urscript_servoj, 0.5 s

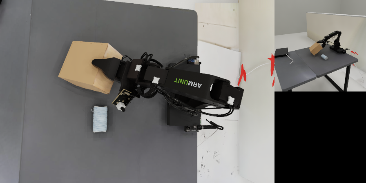R joints 16 -12 37 26 -89, 147 -43 79, 62 -18 -76, 73 -21 65, 49. Camera 140 31 416, -14 -11 -98, -99 -3 15
servoj([0.2880, -0.2139, 0.6459, 0.4470, -1.5605])
rq_move(93)

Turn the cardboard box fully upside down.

servoj([0.2923, 0.2815, 1.1718, -0.9442, -1.5531])
rq_move(240)
